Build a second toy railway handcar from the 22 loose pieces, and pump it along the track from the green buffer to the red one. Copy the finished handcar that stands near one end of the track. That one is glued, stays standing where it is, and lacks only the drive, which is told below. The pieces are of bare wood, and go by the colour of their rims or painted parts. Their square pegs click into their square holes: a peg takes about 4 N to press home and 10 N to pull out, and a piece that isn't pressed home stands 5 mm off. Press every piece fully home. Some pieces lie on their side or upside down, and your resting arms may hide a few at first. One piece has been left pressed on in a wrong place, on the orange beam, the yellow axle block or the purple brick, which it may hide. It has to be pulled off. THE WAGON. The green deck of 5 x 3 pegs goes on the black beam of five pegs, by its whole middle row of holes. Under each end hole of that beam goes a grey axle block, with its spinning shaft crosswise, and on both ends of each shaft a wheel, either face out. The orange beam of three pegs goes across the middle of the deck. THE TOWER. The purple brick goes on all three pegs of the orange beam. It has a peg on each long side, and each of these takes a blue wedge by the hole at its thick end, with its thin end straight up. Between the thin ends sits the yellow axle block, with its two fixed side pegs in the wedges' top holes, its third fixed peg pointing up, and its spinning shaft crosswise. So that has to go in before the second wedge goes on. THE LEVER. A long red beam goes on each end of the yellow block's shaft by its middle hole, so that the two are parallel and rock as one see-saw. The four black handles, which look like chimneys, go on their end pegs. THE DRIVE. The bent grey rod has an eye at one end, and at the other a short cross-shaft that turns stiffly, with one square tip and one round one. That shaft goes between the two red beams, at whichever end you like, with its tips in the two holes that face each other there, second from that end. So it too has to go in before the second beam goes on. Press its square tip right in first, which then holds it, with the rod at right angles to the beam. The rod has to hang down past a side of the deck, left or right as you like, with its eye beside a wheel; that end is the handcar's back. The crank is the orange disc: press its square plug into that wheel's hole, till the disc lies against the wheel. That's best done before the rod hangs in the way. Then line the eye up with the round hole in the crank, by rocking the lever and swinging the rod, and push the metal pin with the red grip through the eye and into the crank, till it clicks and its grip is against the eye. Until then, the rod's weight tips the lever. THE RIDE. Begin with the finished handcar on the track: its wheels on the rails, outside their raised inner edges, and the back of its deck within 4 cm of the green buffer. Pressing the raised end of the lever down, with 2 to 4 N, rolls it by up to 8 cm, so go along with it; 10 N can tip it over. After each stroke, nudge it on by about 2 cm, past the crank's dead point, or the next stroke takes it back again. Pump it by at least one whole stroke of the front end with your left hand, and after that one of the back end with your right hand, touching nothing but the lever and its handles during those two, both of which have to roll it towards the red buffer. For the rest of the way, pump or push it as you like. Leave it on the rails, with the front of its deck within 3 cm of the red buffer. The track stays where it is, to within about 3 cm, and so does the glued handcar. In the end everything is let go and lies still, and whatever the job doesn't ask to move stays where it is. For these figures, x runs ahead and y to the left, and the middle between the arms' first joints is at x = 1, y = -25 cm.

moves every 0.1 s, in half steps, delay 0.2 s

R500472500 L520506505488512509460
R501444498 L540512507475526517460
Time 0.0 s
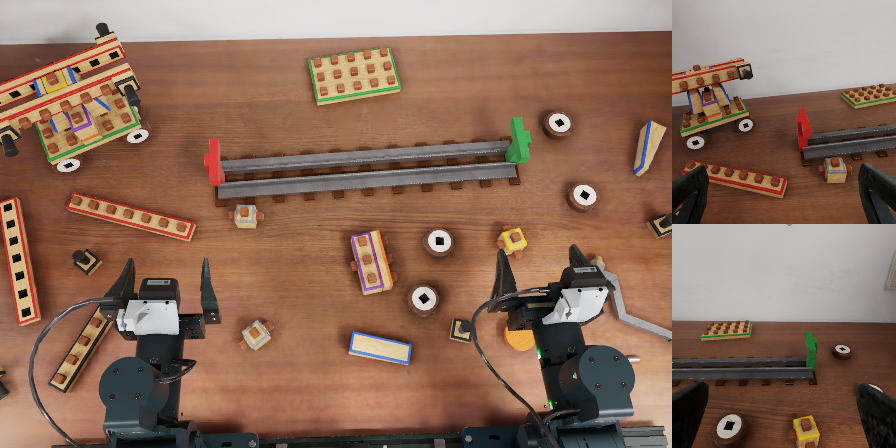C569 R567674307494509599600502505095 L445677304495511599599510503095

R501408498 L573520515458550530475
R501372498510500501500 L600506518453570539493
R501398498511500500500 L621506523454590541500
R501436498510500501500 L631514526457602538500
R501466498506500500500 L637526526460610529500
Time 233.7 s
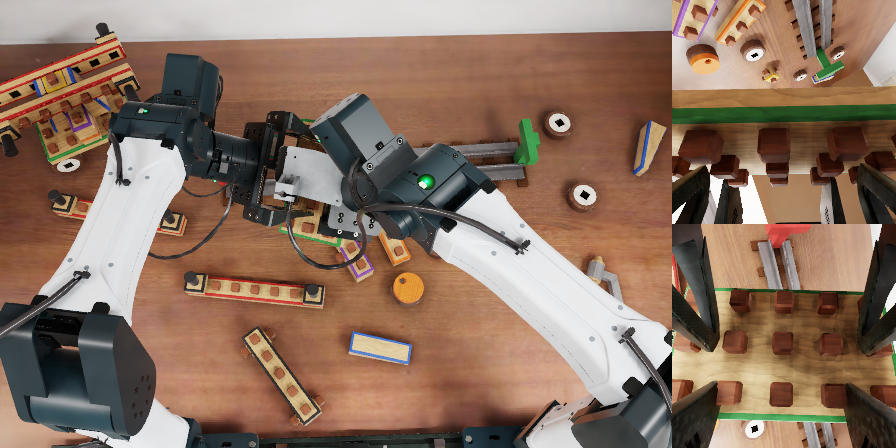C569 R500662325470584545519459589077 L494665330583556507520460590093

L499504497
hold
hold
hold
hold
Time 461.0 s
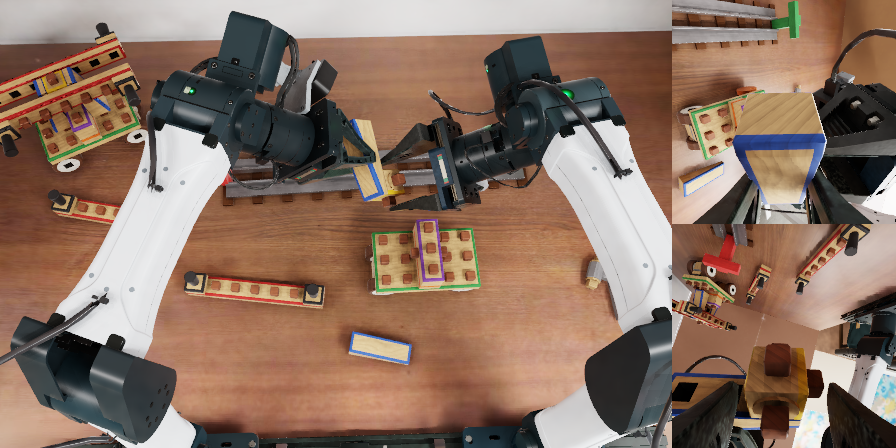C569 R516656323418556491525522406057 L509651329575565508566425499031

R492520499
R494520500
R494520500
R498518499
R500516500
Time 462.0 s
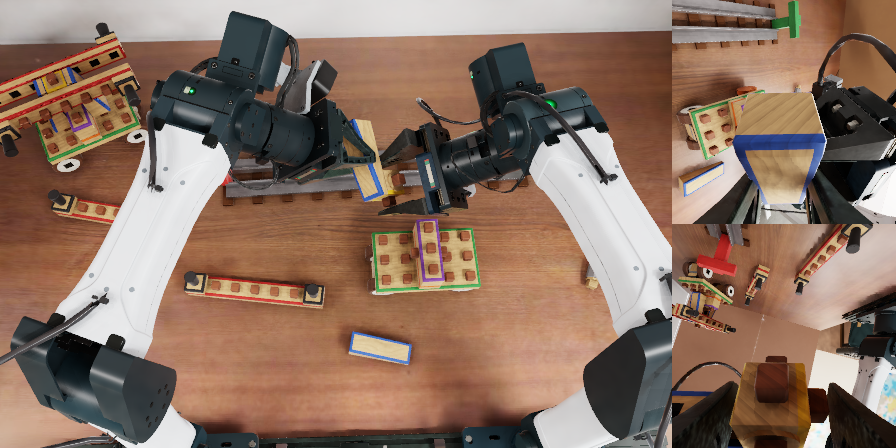C569 R513658322418556491525521405057 L509651329575565508566425499031

R503508503
R501504503
hold
hold
hold
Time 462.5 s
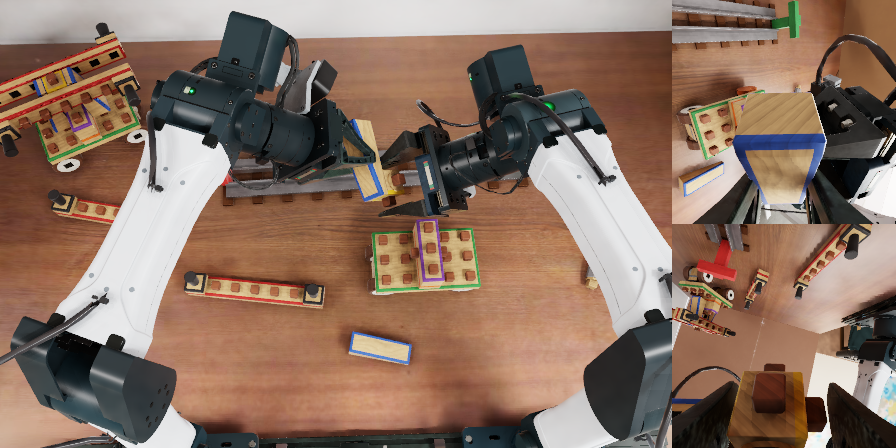C569 R514659322418557491524521405057 L509651329575565508566425499031

R500502500499500502460
R500502500499500502460
R500500500499500502460
R500500500501500503460
R500500500501498503460
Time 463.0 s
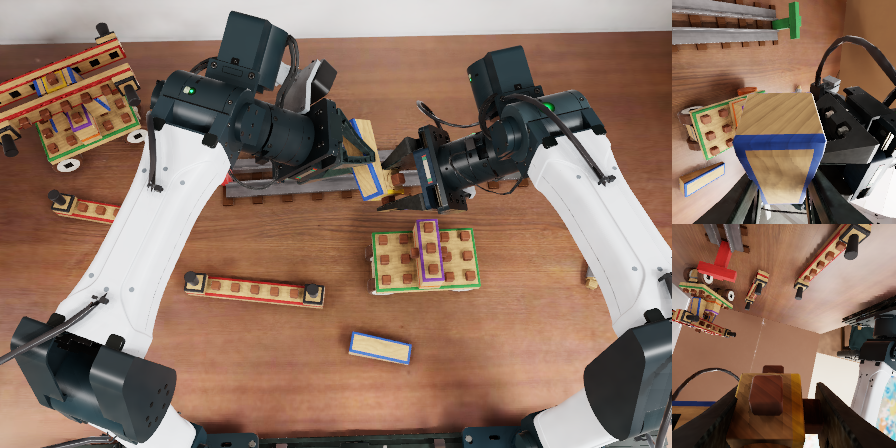C569 R514660322418557491524520405042 L509651329575566508566425499031

hold
hold
hold
hold
L500500500500500500516
L502500501501500498516
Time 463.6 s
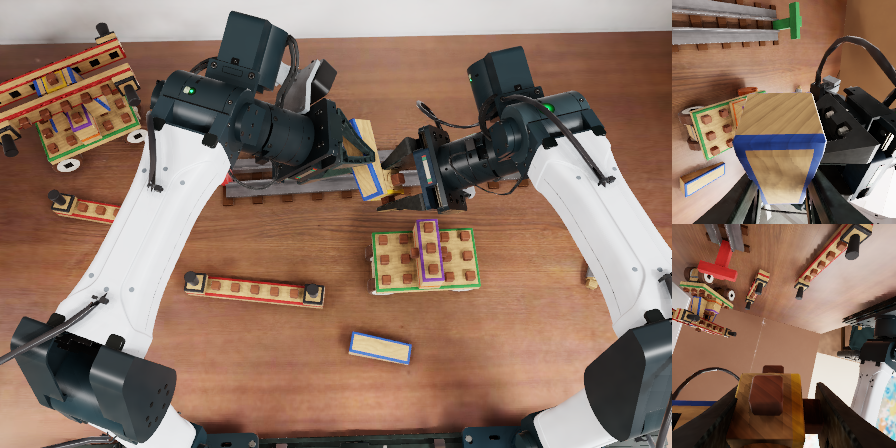C569 R514660322418557492524521405042 L509651329575566508566425499031

L502500501501500498514
hold
L497504501
L497504501
L497504501509488503500
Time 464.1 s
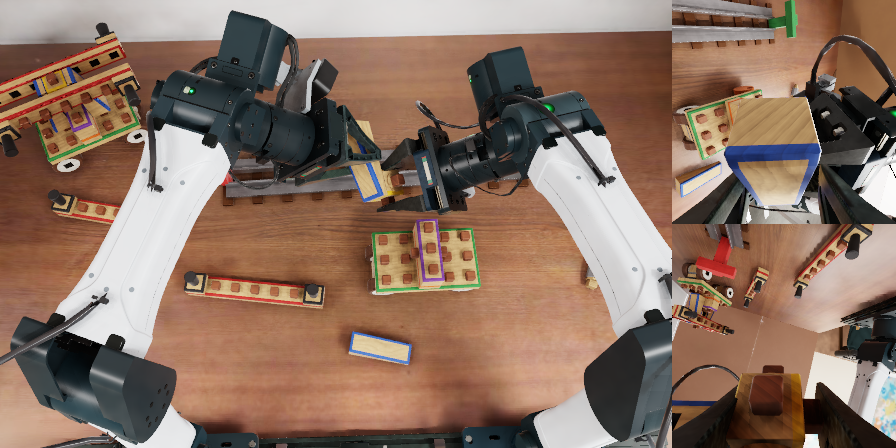C569 R514660322418556491525522406042 L509650329576564508565424499045

L497504503518478502500
L494510494520468505500
L494514494517464506500
R501504503 L493516495515462505500
R503504503 L493516495514462503500
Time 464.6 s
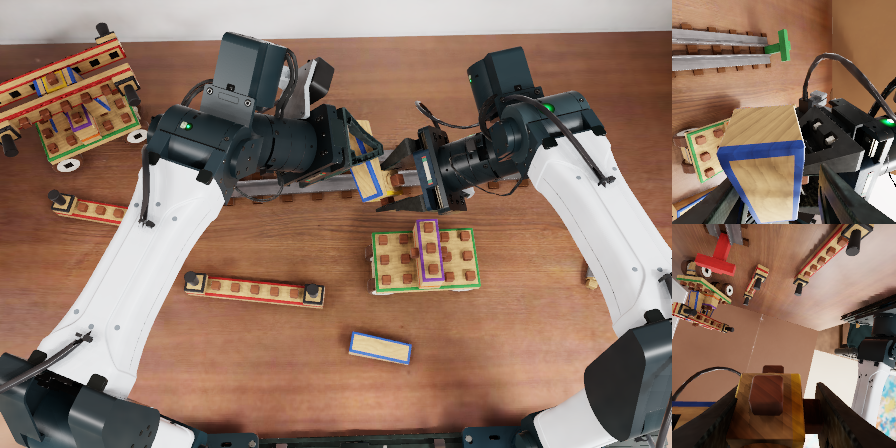C569 R513659322417555491525522406042 L510649330575560527564424493046

R503504503 L492516497516460501500
R501504503 L492516497516460501500
R501504503 L492516499508470503500
R502504505 L492516499501482504500
R501502504 L493516502497490503500
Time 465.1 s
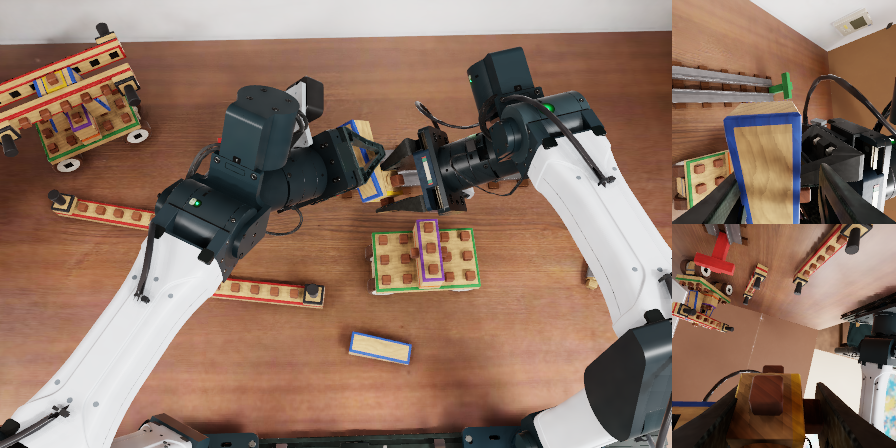C569 R513659322417555490525521406042 L510649329566554552565424496046

R501502503 L493516502499494504500
L493516502499496504500
L493514502
L496514501
L497514501
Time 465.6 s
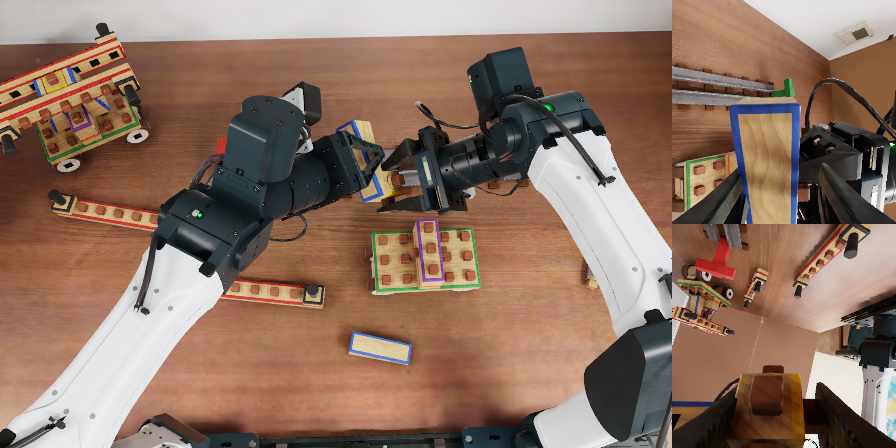C569 R514660322418557491525521405042 L510649329565554553565424498046

R498496499 L497512501
R498494499 L497508501
R498494499 L499504502
R498494499
R498494499
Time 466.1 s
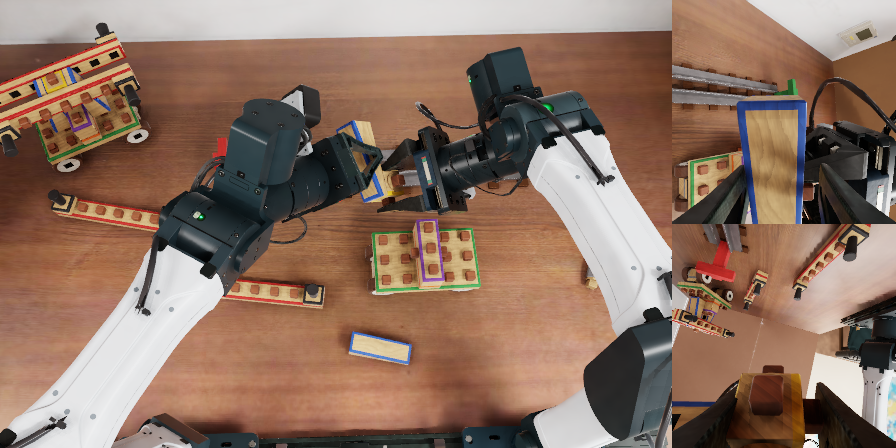C569 R514660322419557491525520405042 L509650329564555554566425499046

R498494499
R498494499
R498496499
hold
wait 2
L499502502500500500460
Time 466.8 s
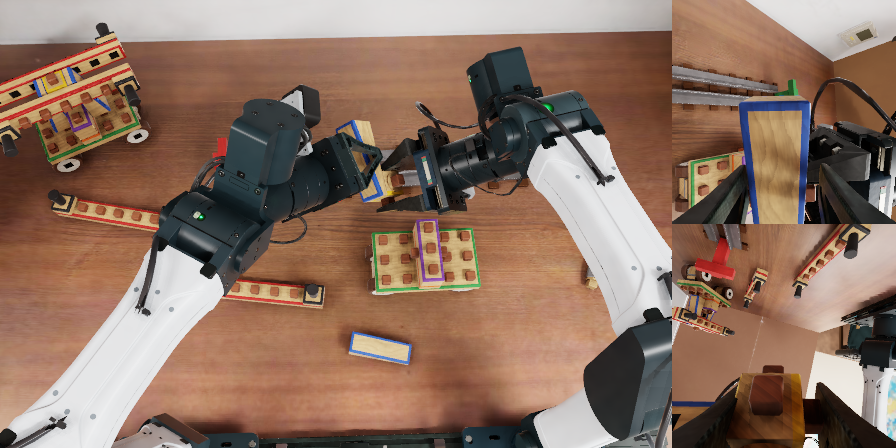C569 R514660322418556491525521405042 L509650329564555554566425499046

L499502502500500500460
L502500501500500500470
L502500501500500500471
L502500501500500500471
hold
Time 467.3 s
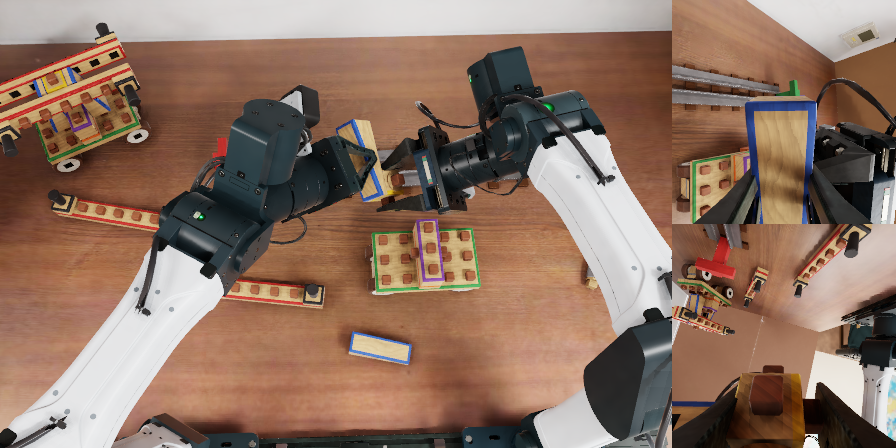C569 R514660322418556491525521405042 L509651329563556554566425499031

hold
hold
hold
R500500500501502498526
R500500500501500498526
R502500501501502498522
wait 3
R525484502
R550468503
R573426502517498493500
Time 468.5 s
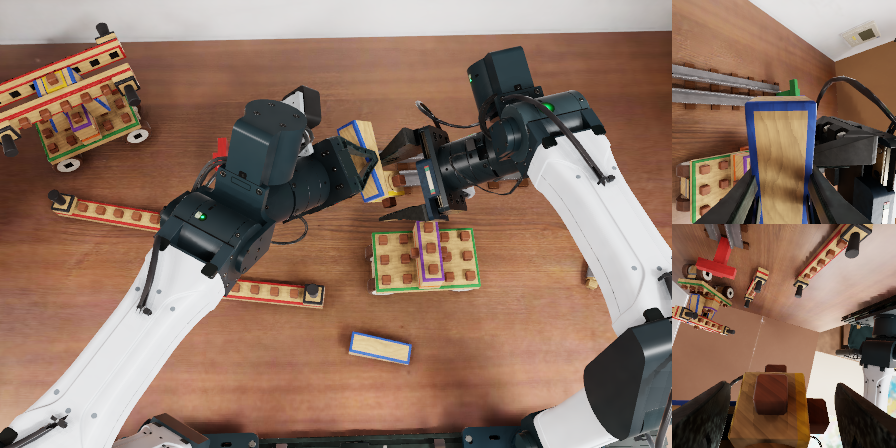C569 R514659321418557490525519405067 L509651329563556554566425499031

R584398502537494492500
R558382474569486478500
R534378446593480465500
R516416400596466451500
R509458372589452440500
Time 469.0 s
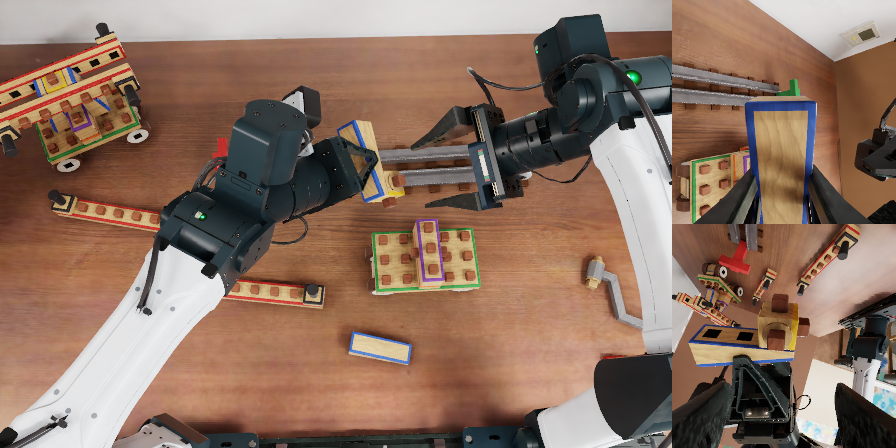C569 R527640319424565503529538412067 L509651329563556554566425499031

R515552383567444424500
R527630405547442408500
R536678445542448396500
R542688470548454394500
R552676491565466398500
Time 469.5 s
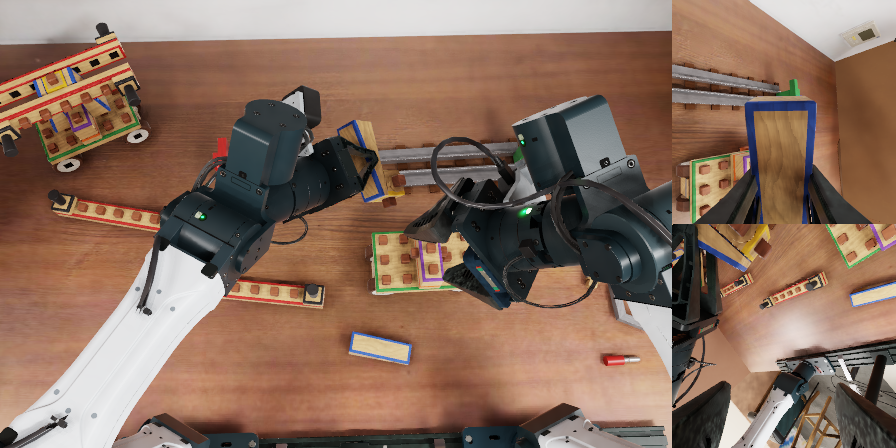C569 R524644292451587512576549457067 L509651329563556554566425499031

R559660506578474402500
R560634521597484415500
R556614532608490427500
R556588539613498448500
R557568543614502465500
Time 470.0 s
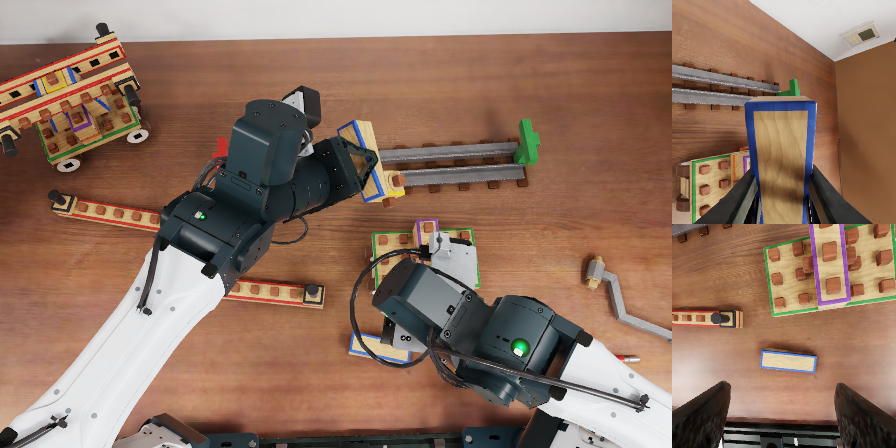C569 R525678287490587549599513498067 L509651329563556554566425499031

R557544554587508475500
R558528558557510475500
R547516554534508476500
R542520544517506474500
R536522525507504475500
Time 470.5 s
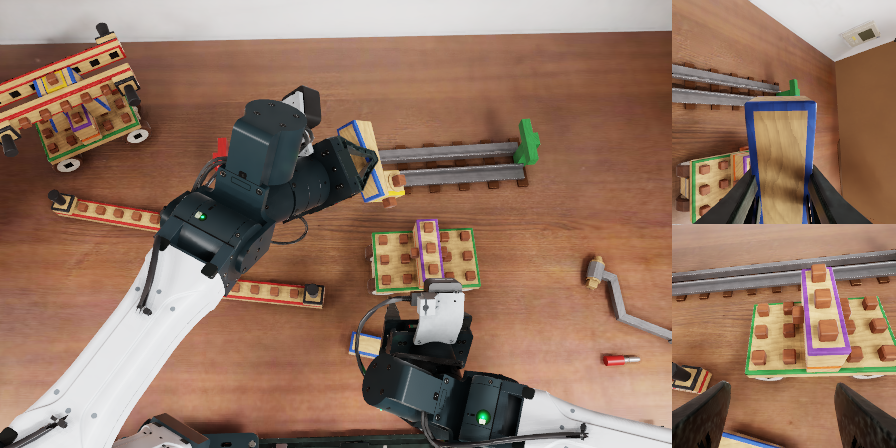C569 R528689296493553584600509502067 L509651329563556554566425499031

R531524509502502475500
R525522500502500482500
R523520500501502485500
R523518500501504485500
R523516500502504488500
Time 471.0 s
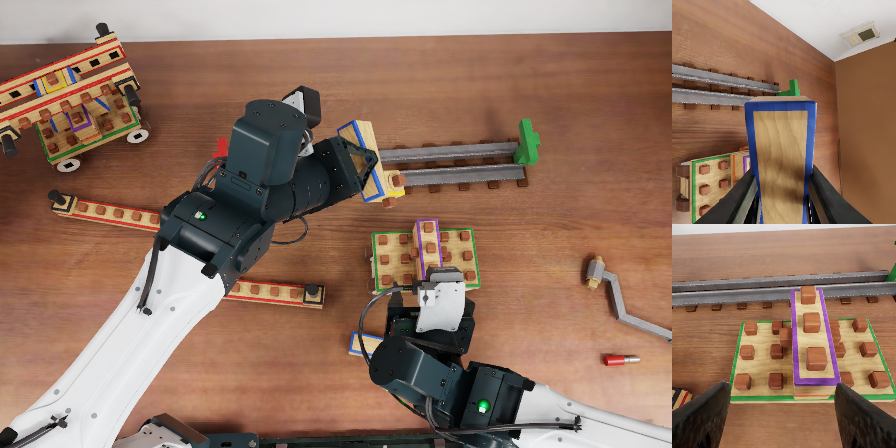C569 R529690299496551586600503503067 L509651329563556554566425499031

R521514501501504490500
R516510501501504492500
R506502502
hold
hold
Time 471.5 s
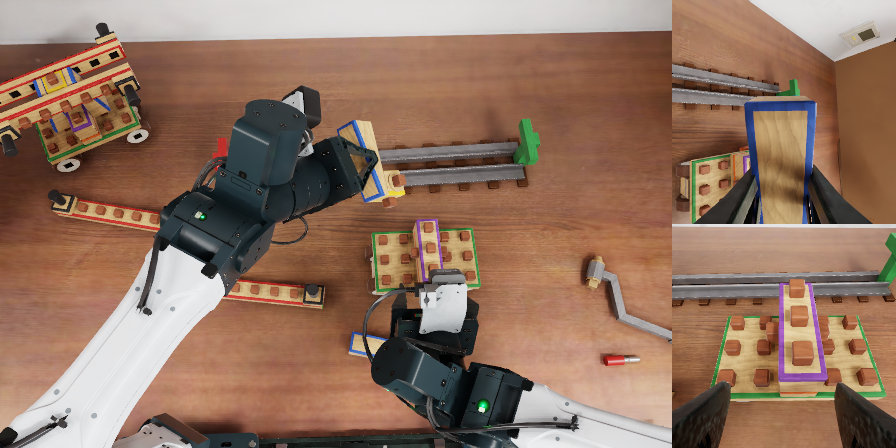C569 R532692299500551586600498501067 L509651329563556554566425499031

hold
hold
R511504506501496503500
R521508512502492501500
R517512517501490498500
R502514520499488497500
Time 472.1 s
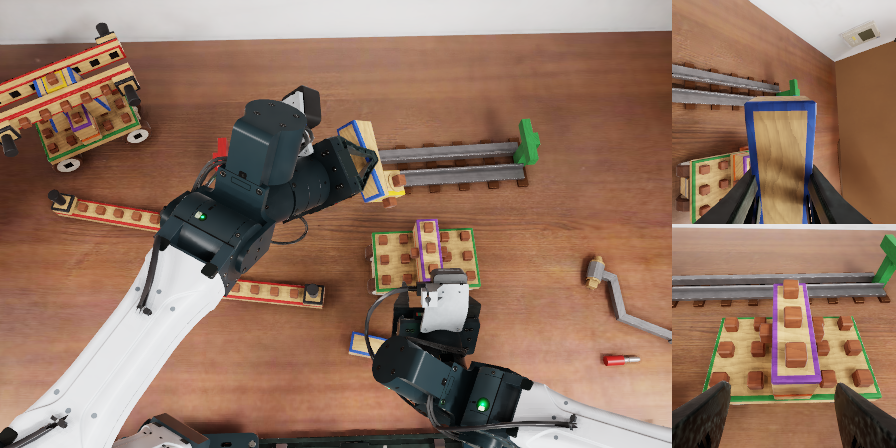C569 R535693300501549587600499500067 L509651329563556554566425499031

R492518518495488496500
R492520510494490494500
R489518507495490496500
R488516509496492499500
R492516512496494501500
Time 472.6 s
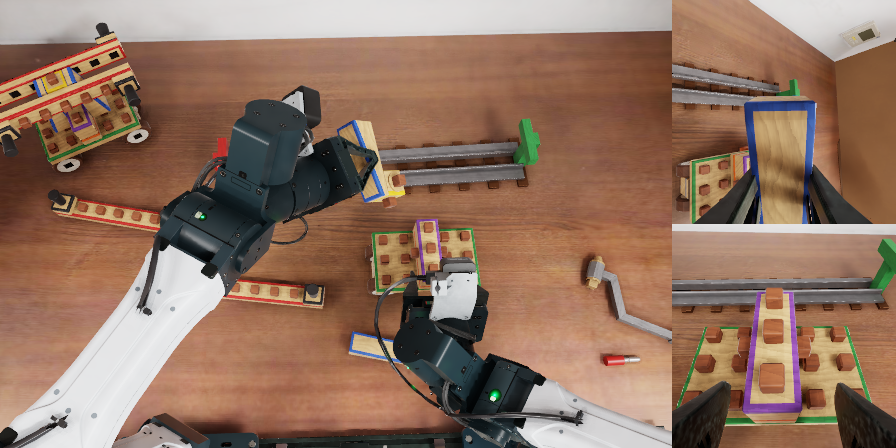C569 R536694305500548587600498502067 L509651329563556554566425499031

R492516510496494501500
R490514509496492501500
R490512503496492501500
R492510499496492501500
R491508497497494501500
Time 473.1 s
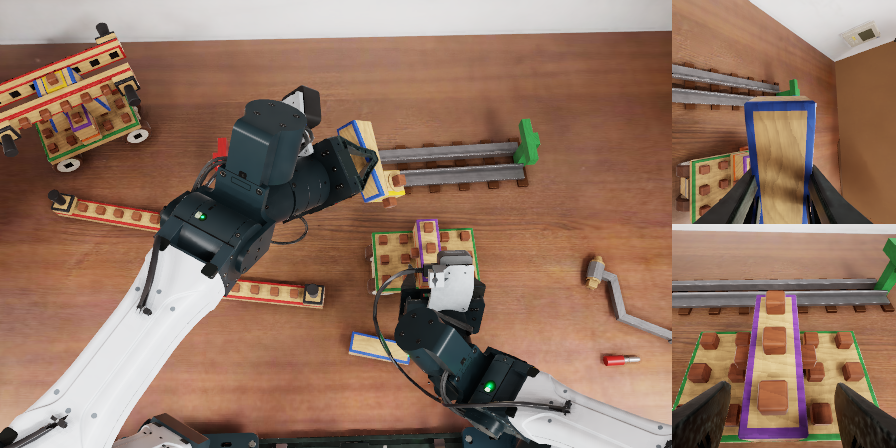C569 R536696307500549587600497502067 L509651329563556554566425499031

R490506499497494501500
R492504499497494501500
R492504497497494501500
R492502497
R494502498
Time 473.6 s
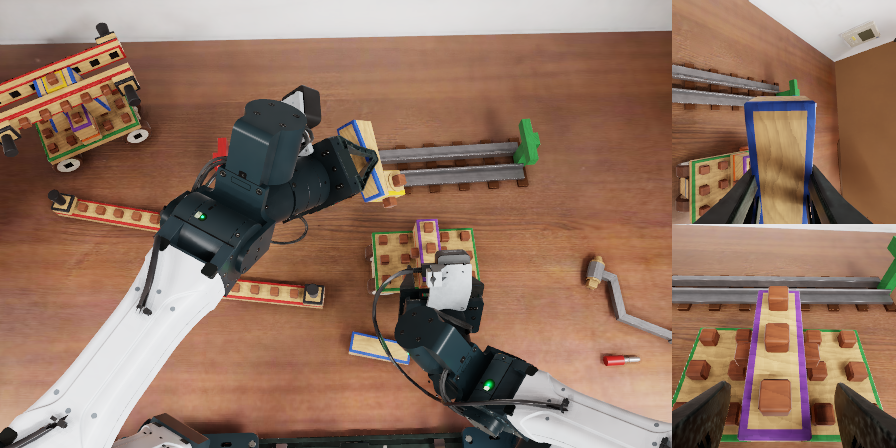C569 R535697307499550587600497504067 L509651329563556554566425499031

hold
hold
hold
hold
R500500500502500501460
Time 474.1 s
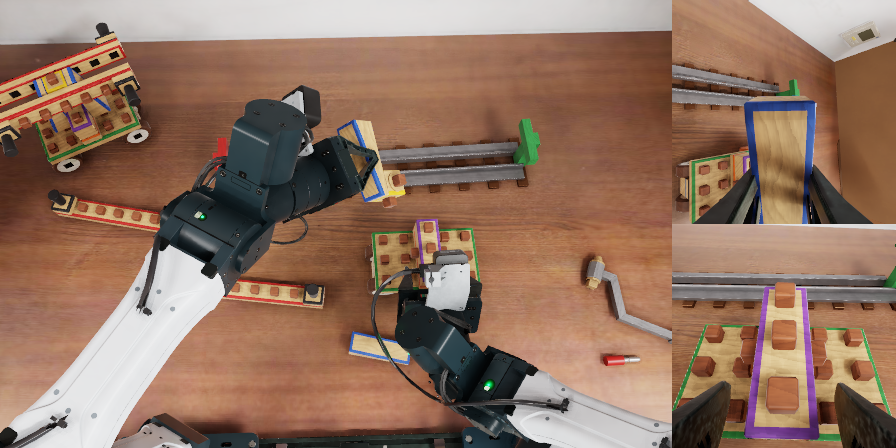C569 R535697307497550586600497505067 L509651329563556554566425499031

R500500500502500501460
R500500500500500500460
R500500500500500500469
R500500500500500500470
R500500500500500500470
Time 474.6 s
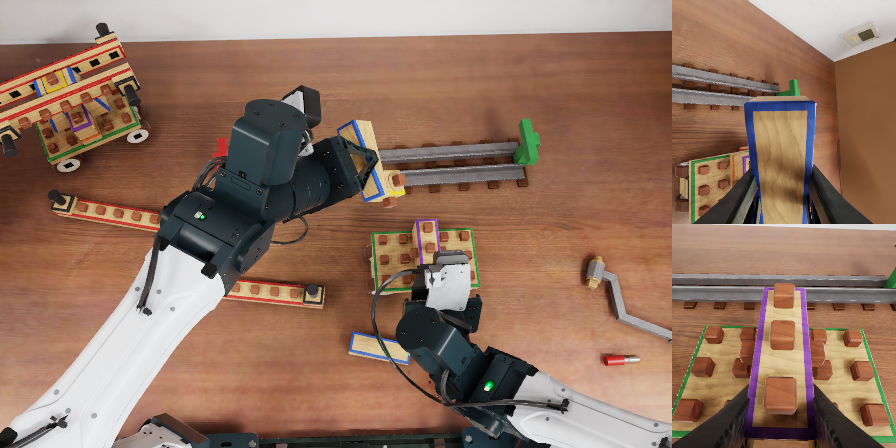C569 R534697307497550587600498505031 L509651329563556554566425499031

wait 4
R500472500
R501444498
R497404503
R487374508506500508490
R480356516507488498490
R478344522509478486490
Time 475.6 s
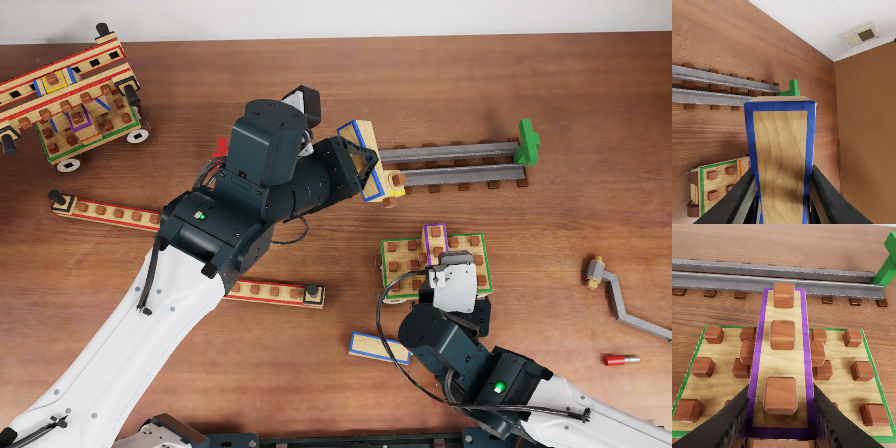C569 R538693304501558582599489507031 L509651329563556554566425499031

R482368521508466471490
R489398519506460460490
R493420514504452453490
R494428513503448448490
R492430512503444448490
